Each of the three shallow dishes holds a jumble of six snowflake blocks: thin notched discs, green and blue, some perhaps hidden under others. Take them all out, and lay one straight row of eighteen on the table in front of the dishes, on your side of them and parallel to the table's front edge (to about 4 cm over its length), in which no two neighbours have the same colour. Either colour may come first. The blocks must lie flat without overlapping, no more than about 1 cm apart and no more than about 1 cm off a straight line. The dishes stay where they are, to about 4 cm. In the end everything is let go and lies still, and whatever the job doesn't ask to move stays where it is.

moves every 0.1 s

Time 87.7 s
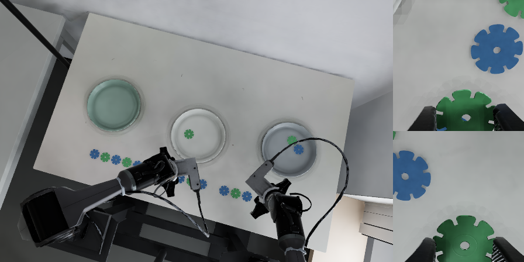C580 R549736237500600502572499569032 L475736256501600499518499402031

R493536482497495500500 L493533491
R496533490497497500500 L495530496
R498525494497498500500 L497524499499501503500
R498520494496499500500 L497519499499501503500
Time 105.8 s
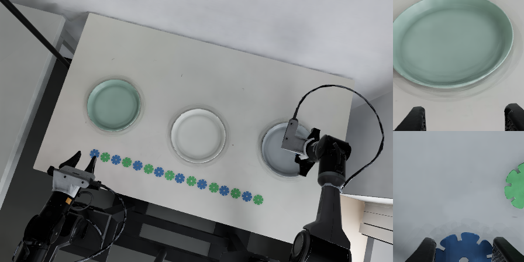C580 R577734268500600499535501594032 L418712268523550584595507470042

R466506449
R462508444
R461509441
R462510441
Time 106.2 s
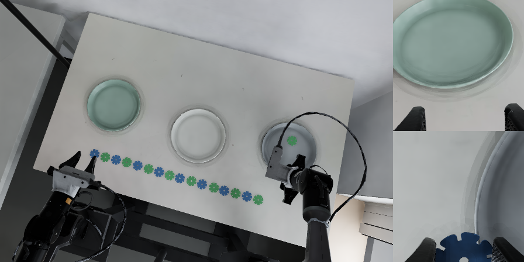C580 R565734249501600500534499594032 L418712268523550584595507470042

R467512449
R472515457
R479524469
R485531477497501501500
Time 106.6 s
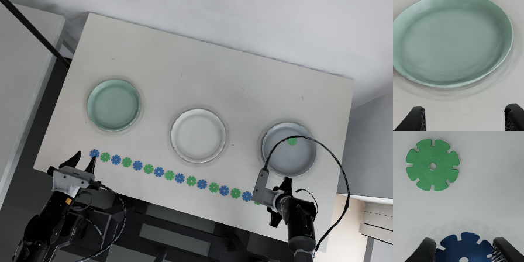C580 R557737235501600502534498594032 L418712268523550583595507470043

R491531487497501501500
R495528494497501501500
R496522497496501501500
R497517496496501502500
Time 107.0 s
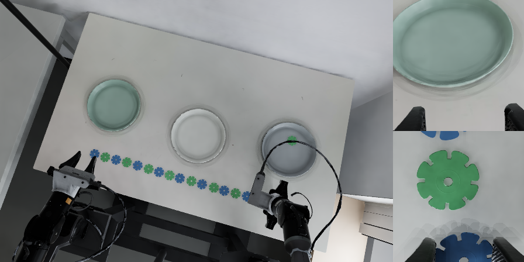C580 R556742234502600503534496594032 L418712268523550583595507470043

R497513495496501502500
R497513495495500502500
R497512495495500501500
R498512495495500501500
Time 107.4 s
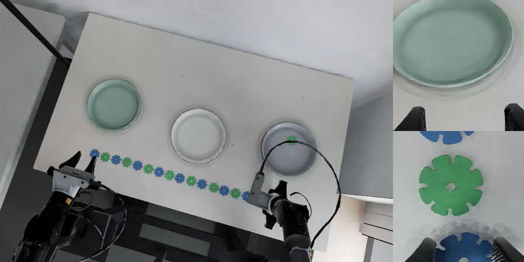C580 R555743233501600502535498594032 L418712268523550583595507470043

R499509496496500501500
R499506497
R499503498
hold
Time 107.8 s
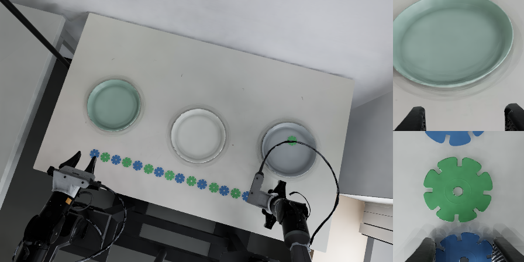C580 R555745233500600499535501594032 L418712268523550583595507470043

hold
hold
R500500499500500500514
R500500499500500500512
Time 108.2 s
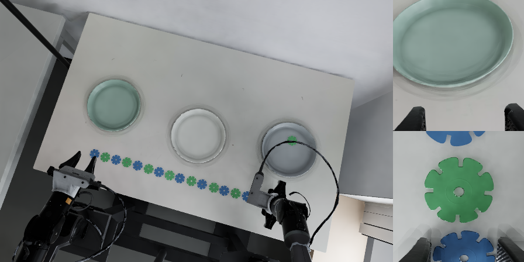C580 R555745232500600499535501594040 L418712268523550583595507470043

R500499500500500500506
R500498500
R500491500500501500500
R500483501501502500500
R502474505501510500500
